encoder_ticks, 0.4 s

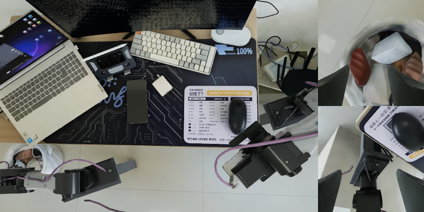R joints 110 86 72 -77 1 0, -70 -200 877, 3 -1 -100, 94 35 2, 86. L joints 74 208 144 16 -16 -23, 125 942 342, -8 70 -71, 98 19 8, 61. Camera -4 7 1724, 17 6 -98, -32 -94 -12
3305,3021,2862,1172,2064,2047,86,2884,4413,3689,2233,1869,1789,61

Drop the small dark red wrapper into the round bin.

3305,3021,2862,1172,2064,2047,87,2880,4334,3541,2305,1863,1789,87
